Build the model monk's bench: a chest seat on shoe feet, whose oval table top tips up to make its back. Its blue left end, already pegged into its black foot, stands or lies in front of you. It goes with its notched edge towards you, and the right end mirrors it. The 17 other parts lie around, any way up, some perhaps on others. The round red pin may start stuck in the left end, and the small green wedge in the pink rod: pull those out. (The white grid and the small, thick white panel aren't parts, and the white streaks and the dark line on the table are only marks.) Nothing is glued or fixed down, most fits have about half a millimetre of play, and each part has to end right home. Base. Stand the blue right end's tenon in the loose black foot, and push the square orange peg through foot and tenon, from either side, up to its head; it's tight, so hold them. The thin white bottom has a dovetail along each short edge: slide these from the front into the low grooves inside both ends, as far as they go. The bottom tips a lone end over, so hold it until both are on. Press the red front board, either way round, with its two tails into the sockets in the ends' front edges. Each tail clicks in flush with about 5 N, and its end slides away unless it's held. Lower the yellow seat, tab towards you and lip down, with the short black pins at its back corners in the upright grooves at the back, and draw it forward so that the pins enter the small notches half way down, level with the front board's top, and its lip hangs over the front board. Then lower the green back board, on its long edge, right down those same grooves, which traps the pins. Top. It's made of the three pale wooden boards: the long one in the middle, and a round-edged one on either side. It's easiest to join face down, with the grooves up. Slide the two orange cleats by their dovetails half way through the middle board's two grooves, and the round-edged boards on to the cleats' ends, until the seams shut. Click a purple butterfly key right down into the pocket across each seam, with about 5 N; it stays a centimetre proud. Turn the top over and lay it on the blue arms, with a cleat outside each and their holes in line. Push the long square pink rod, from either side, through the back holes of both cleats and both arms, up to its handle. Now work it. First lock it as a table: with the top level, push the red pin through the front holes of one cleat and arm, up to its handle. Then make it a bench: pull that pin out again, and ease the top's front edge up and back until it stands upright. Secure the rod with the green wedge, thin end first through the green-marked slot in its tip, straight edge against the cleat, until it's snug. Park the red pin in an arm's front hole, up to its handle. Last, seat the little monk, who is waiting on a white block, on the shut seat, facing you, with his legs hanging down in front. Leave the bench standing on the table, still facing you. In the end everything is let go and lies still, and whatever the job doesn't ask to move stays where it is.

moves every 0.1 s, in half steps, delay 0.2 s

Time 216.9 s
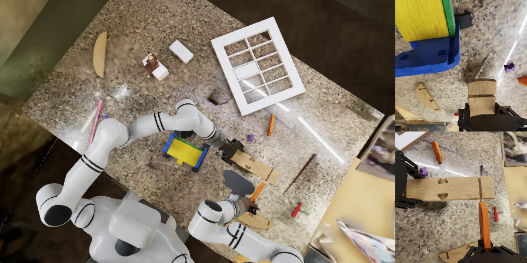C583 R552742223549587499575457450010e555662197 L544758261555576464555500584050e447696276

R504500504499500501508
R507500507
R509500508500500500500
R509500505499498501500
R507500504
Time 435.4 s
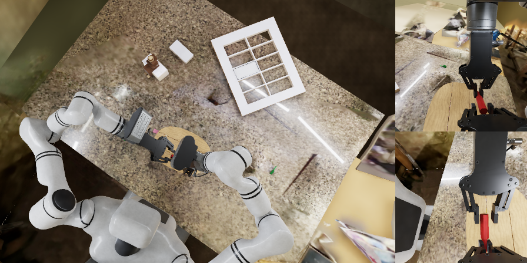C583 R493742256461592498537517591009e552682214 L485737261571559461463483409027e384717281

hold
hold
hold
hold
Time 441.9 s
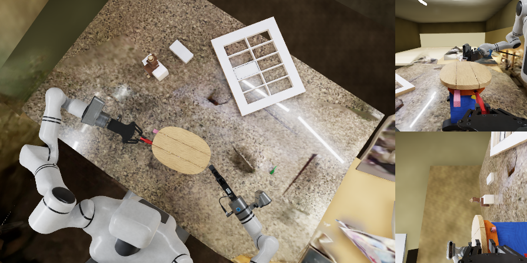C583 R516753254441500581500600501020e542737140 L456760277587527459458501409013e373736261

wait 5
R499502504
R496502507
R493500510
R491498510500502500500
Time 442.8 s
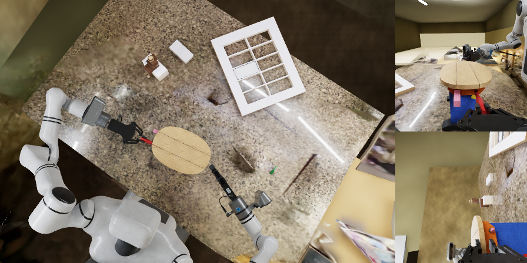C583 R516753254442500582500600500020e542737140 L456760277587527459458501409013e373736261

R491498510 L503500500
R489500509 L504500498
R492500509 L504500498
R489496509 L504500498
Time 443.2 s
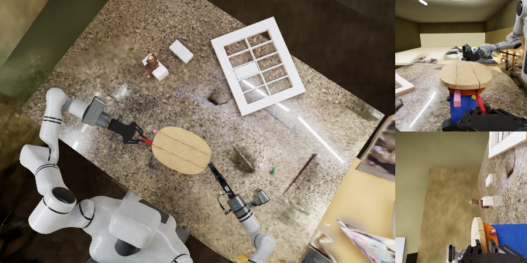C583 R515754256443500582500600500020e541738141 L456760277587527459458501409013e374736261

R489498512 L504500498
R491498510
R491498510 L501500499
R489498512
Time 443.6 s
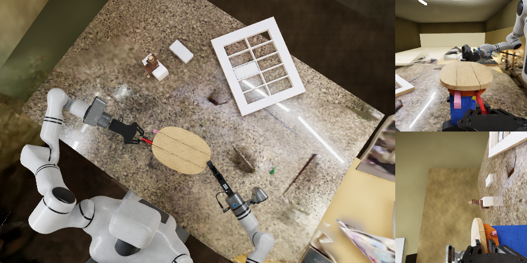C583 R514754258443500582500600500020e541738141 L457760277587527459457501409013e374736260

R489496509
R491496510 L501502499
R489498512
R489498509
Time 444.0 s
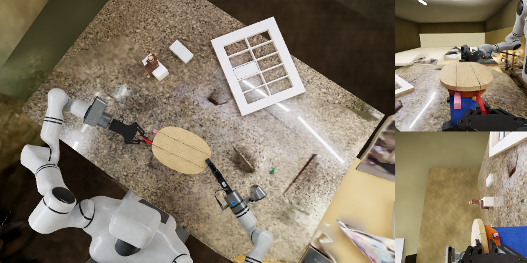C583 R513754260443500582500600500020e541739143 L457760277587527459457501410013e374736260

R493498505 L504500498
R496498502 L505500497
L507500495
L507500495
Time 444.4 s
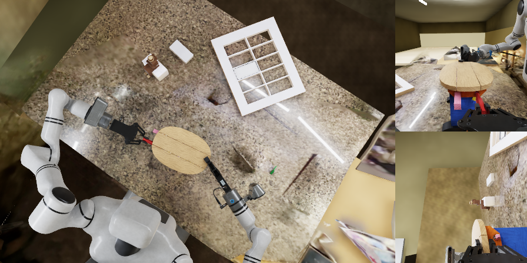C583 R511754261443500582500600500020e541739143 L458760277587527459457501409013e374737260

L508500497
L508500497
L510500495
L511500494
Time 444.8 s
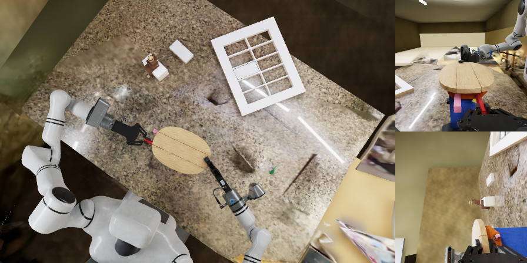C583 R511754261443500582500600500020e541739143 L460760276587527459458501409013e374737260

L507500495
L507500495
L510500495
L512500495
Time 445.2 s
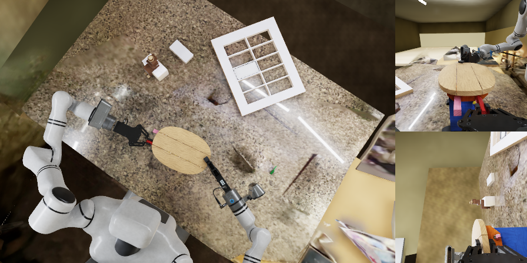C583 R511753261443500582500600500020e541740144 L462760275587527459457501409013e375738259

L512500495
L507500495
hold
hold
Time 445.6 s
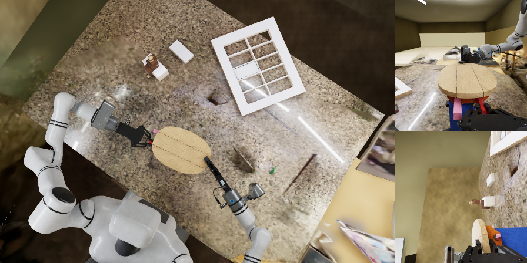C583 R511753261443500582500600500020e541740144 L464760274587527459458501409013e375739259

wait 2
R500500497 L501500499500500500514
R501500496 L501500499500500500507
R501500496 L501500499500500500505
R504500498
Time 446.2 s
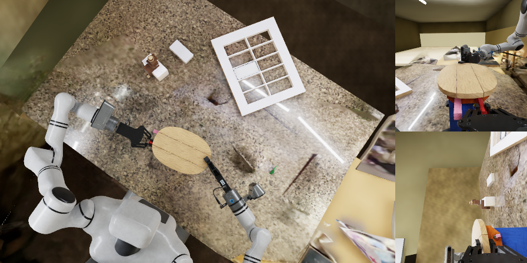C583 R511753261443500582500600500020e541740144 L464760274587527459458501409018e375739258

R504500498
R504500498
R506500500
R506500500
R506500500
R506502500
R504502501
R504502501
R504500501
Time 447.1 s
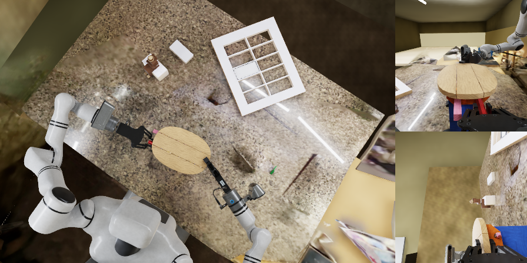C583 R511753261443500582500600500020e541739143 L464760274587527459458501409021e375739258

R504502501
R504502501
R504502501
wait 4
R501500501500500500480 L500500500500500500479
R500500500500500500480 L500500500500500500479
R500500500499500499490 L500500500500500500488
R500500500499500499490 L500500500500500500488
R500500500500500500490 L500500500500500500488
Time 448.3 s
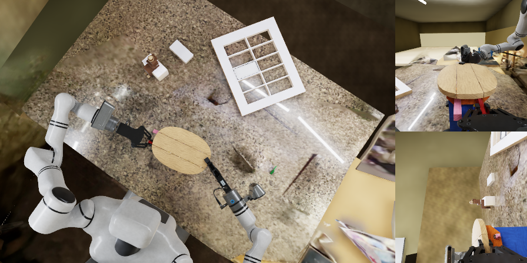C583 R512753261443500582500600500011e542739143 L464760274587527459458501409013e375739258

hold
hold
hold
hold
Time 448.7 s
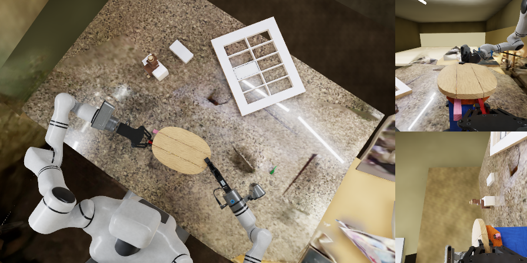C583 R512753261443500582500600500011e542739143 L464760274587527459458501409013e375739258

L490500505
L482500508
L485500508
R504500501 L484500512
R509500502 L481502512
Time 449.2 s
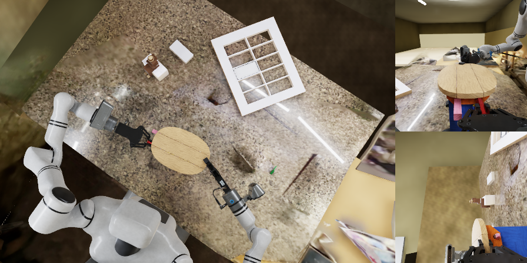C583 R511753260442500582500600500011e542739143 L463760274587526459457500410013e375739259

R511500502 L480502514
R514500505 L481502515
R519500506 L480502517
R520500507 L478504515
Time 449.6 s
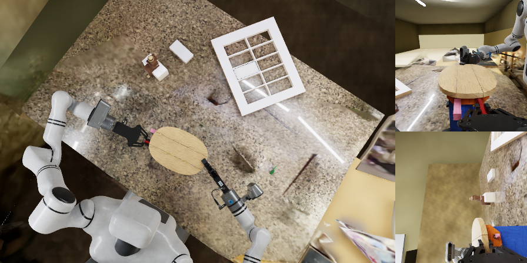C583 R509753260440500580500600500011e542739144 L460760274587526458457501410014e375738259

R516500506 L484504509
R510500504 L490502502
R510500504 L494502500
R510500504 L497502500
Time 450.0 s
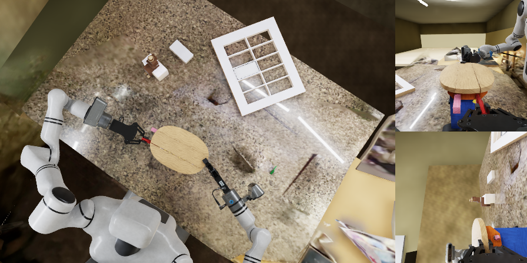C583 R510753260441500581500600500011e542739143 L458760277588526460458501409013e374736260

R510500504 L497502500
R510500504 L497502500
R509500505 L497504500
R509500505 L497504500
hold
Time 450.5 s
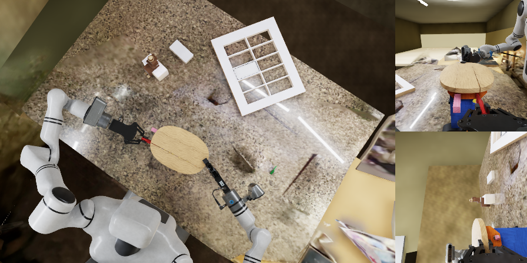C583 R511753260442500581500600500011e542739143 L457760277588526460458501409013e374736260

hold
hold
L493502502
L486502504
L488500505
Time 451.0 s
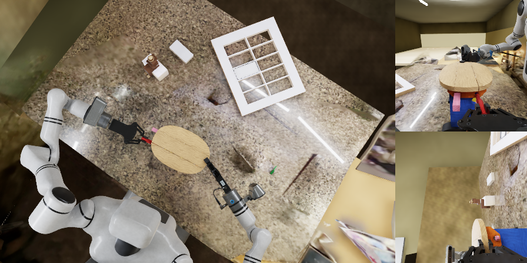C583 R511753260443500582500600500011e542739143 L457760277587527460458501409013e374736260

R496500499 L497494506
R494500497 L502494504
R494500497 L503494503
R496500499 L503494503
